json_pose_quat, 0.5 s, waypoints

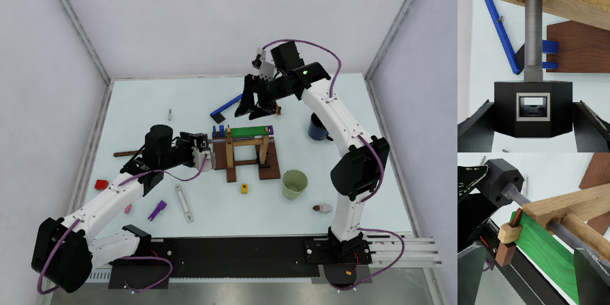R 355 -24 262, 19 74 -65, 33 -67 -66, 59. L 299 112 183, 54 -73 -43, -67 -6 -74, 50. Camera -185 7 961, 50 2 -87, 0 -100 -3
{"right": {"position": [0.355, -0.024, 0.262], "rotation": [0.390, -0.900, -0.116, -0.157], "gripper": 0.059}, "left": {"position": [0.299, 0.112, 0.183], "rotation": [0.007, -0.493, 0.685, -0.536], "gripper": 0.050}}

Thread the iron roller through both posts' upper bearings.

{"right": {"gripper": 0.060}, "left": {"position": [0.302, 0.095, 0.183], "rotation": [0.004, -0.502, 0.684, -0.529], "gripper": 0.008}}
